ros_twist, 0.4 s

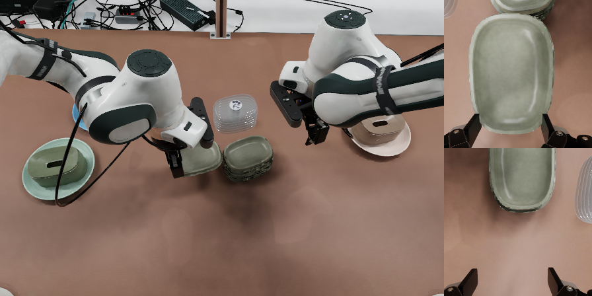R 468 -218 110, -2 0 -100, 92 39 -1, 88. L 373 119 102, 2 -1 -100, -96 -28 -2, 76. Camera 0 0 802, 51 0 -86, 1 -100 1

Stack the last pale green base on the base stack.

right_twist: {linear: {x: 0.024, y: -0.130, z: 0.021}, angular: {x: 0.00, y: 0.00, z: 0.00}}
right_gripper: {position: 0.088}
left_twist: {linear: {x: 0.028, y: -0.136, z: 0.012}, angular: {x: 0.01, y: 0.01, z: 0.11}}
left_gripper: {position: 0.040}
